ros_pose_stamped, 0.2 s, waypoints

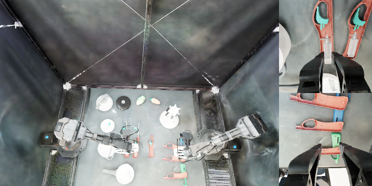R -91 -250 132, 0 0 -100, 1 -100 0, 31. L -62 94 46, 0 0 -100, 6 -100 0, 12. Camera -206 45 1264, 42 -2 -91, 2 -100 3
right_pose: {position: {x: -0.0909, y: -0.2503, z: 0.1320}, orientation: {x: -1.000, y: -0.004, z: 0.002, w: 0.002}}
right_gripper: {position: 0.0311}
left_pose: {position: {x: -0.0622, y: 0.0941, z: 0.0463}, orientation: {x: 1.000, y: 0.029, z: 0.000, w: 0.002}}
left_gripper: {position: 0.0125}

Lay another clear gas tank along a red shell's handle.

right_pose: {position: {x: -0.0909, y: -0.2504, z: 0.1320}, orientation: {x: -1.000, y: -0.004, z: 0.002, w: 0.002}}
right_gripper: {position: 0.0312}
left_pose: {position: {x: -0.0606, y: 0.0934, z: 0.0320}, orientation: {x: 1.000, y: 0.029, z: 0.001, w: 0.001}}
left_gripper: {position: 0.0000}
